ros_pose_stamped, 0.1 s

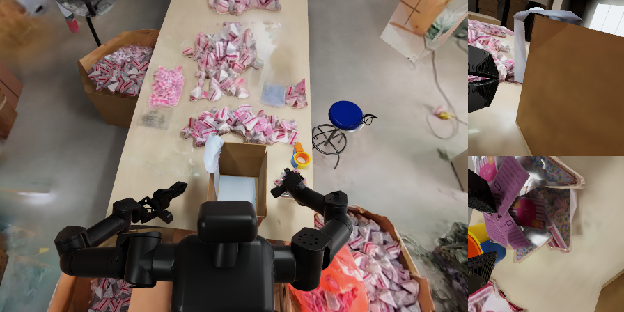R 538 -354 95, 51 -16 -85, 74 58 34, 52. L 413 212 256, 67 -66 -33, -44 0 -90, 0. Camera -96 -17 1546, 46 -1 -89, 1 -100 1
right_pose: {position: {x: 0.5381, y: -0.3535, z: 0.0954}, orientation: {x: 0.455, y: 0.846, z: 0.052, w: 0.272}}
right_gripper: {position: 0.0521}
left_pose: {position: {x: 0.4132, y: 0.2120, z: 0.2563}, orientation: {x: -0.429, y: 0.695, z: -0.561, w: 0.136}}
left_gripper: {position: 0.0000}

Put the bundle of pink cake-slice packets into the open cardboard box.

right_pose: {position: {x: 0.5401, y: -0.3531, z: 0.0913}, orientation: {x: 0.455, y: 0.847, z: 0.052, w: 0.271}}
right_gripper: {position: 0.0507}
left_pose: {position: {x: 0.4133, y: 0.2121, z: 0.2563}, orientation: {x: -0.429, y: 0.694, z: -0.562, w: 0.135}}
